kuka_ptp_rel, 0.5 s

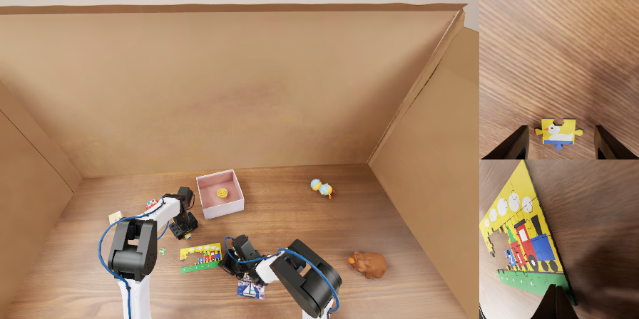R joints 38 105 33 25 -22 69, 259 32 14, 26 68 -68, -27 -63 -73, 2. L joints -10 124 86 -53 -1 -46, 390 179 18, -1 0 -100, 59 -81 -1, 45. Camera -47 -32 909, 70 -3 -72, -6 -100 -1

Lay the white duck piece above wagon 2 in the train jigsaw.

R: GRIP(2.9)
L: GRIP(46.2)
